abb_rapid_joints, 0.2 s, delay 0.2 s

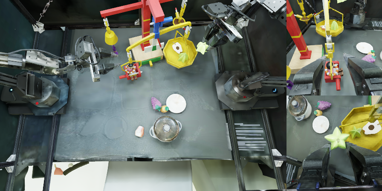R joints -63 -26 32 39 89 -76, 116 -257 254, -35 52 -78, 93 27 -23, 26. L joints 9 -24 62 -16 -24 14, 82 101 219, 24 -94 -25, -97 -25 0, 32. Camera -257 -3 828, 29 0 -96, -2 -100 0
T_ROB_R: MoveAbsJ [-63.3,-26.4,32.3,38.9,88.7,-76.0], vmax, fine, tool0;
T_ROB_R: g_MoveTo 26.0;
T_ROB_L: MoveAbsJ [8.5,-24.4,61.7,-16.3,-23.9,14.4], vmax, fine, tool0;
T_ROB_L: g_MoveTo 32.2;

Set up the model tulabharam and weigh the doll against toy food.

T_ROB_R: MoveAbsJ [-73.9,-19.0,34.9,47.3,83.9,-95.6], vmax, fine, tool0;
T_ROB_R: g_MoveTo 0.0;
T_ROB_L: g_MoveTo 31.9;
